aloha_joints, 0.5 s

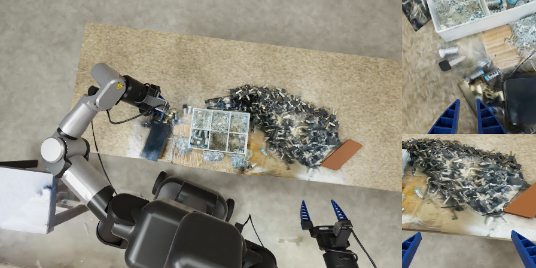R joints 62 -47 -69 -130 55 -57 44, 240 -412 172, 76 31 -57, 37 -93 -2, 102. L joints -45 79 -26 -90 -69 -85 -17, 388 265 93, 3 -52 -85, -100 2 -5, 18. Camera 271 57 1034, 7 3 -100, 35 -94 0
[-0.786, 1.386, -0.456, -1.564, -1.197, -1.478, -0.292, 0.18, 1.077, -0.819, -1.207, -2.265, 0.963, -0.996, 0.762, 1.00]

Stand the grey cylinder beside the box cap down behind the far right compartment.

[-1.302, 1.282, -0.962, -1.513, -1.254, -1.560, -0.240, 0.18, 1.077, -0.819, -1.207, -2.265, 0.963, -0.996, 0.762, 1.00]
